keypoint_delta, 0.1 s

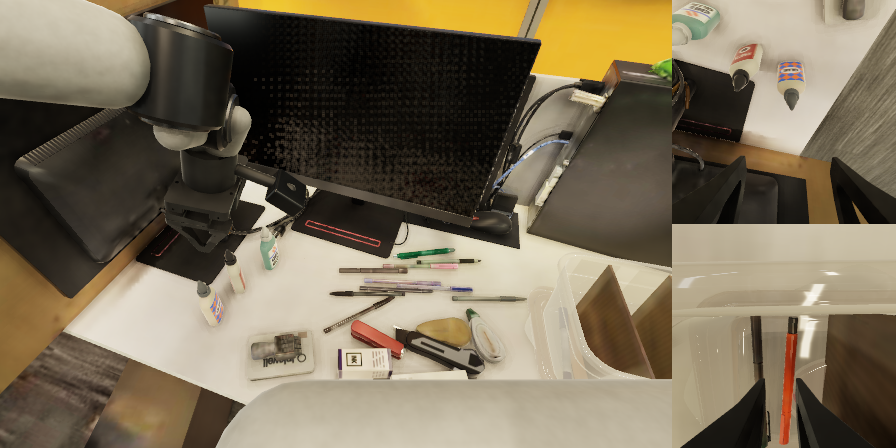R 518 467 166, -4 99 -15, -97 0 25, 19. L -164 319 299, -26 97 1, -3 0 -100, 55. Base. Camera 538, 0 72 69, 100 0 0

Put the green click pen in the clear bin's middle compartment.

R497471494503500500496500507 L500500500500500496500500505 B500500500
